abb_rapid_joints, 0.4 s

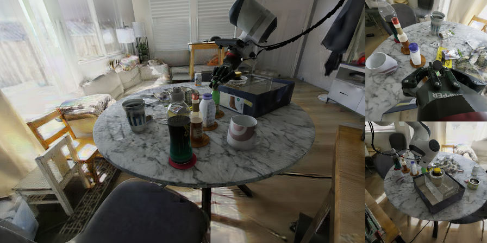R joints -12 24 -6 -114 63 124 52, 624 -49 145, 30 65 -70, 91 -42 0, 25. Camera 259 574 352, 59 -65 -47, -76 -65 -5
MoveAbsJ [-12.1,24.1,-6.2,-114.4,62.9,124.4,52.0], vmax, fine, tool0;
g_MoveTo 24.8;

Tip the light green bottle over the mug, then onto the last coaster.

MoveAbsJ [-11.9,24.2,-6.3,-114.6,62.8,124.8,52.0], vmax, fine, tool0;
g_MoveTo 64.1;
